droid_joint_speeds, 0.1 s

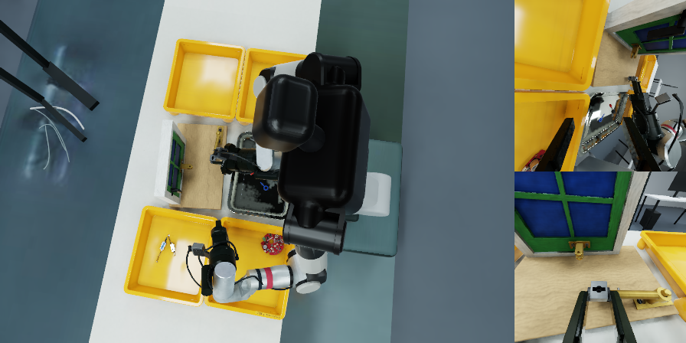R joints -58 -23 90 -96 29 93 17, 336 -30 93, 88 -3 -48, -3 -100 2, 24. L joints -11 23 29 -111 71 97 76, 269 247 144, 23 -67 -71, 24 -67 70, 63. Camera 127 276 1457, 3 -20 -98, -99 -14 0

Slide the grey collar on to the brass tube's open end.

[0.02, -0.04, -0.02, -0.04, 0.02, -0.01, -0.02, 1.00, 0.00, 0.00, 0.00, 0.00, 0.00, 0.00, 0.00, 0.01]
